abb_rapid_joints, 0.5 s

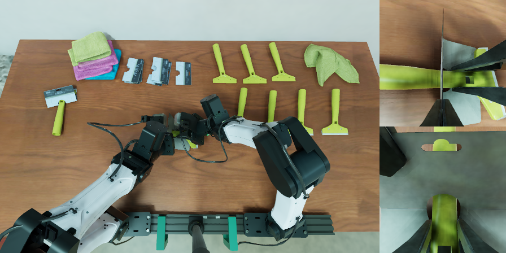R joints 30 117 56 5 -42 -40, 311 62 30, 2 78 -63, 99 -8 -7, 23. L joints -31 75 28 -3 -2 -30, 283 105 80, 58 -27 -77, -6 -96 29, 1. Camera 64 34 794, 34 -1 -94, 0 -100 1
T_ROB_R: MoveAbsJ [30.3,117.2,56.3,4.6,-41.7,-40.3], vmax, fine, tool0;
T_ROB_R: g_MoveTo 23.0;
T_ROB_L: MoveAbsJ [-30.5,75.5,28.1,-2.6,-1.7,-29.6], vmax, fine, tool0;
T_ROB_L: g_MoveTo 1.2;

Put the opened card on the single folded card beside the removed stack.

T_ROB_R: MoveAbsJ [19.4,107.2,52.7,-7.6,-48.3,-54.0], vmax, fine, tool0;
T_ROB_R: g_MoveTo 0.0;
T_ROB_L: MoveAbsJ [-23.4,68.3,30.6,-10.0,2.0,-24.1], vmax, fine, tool0;
T_ROB_L: g_MoveTo 0.0;
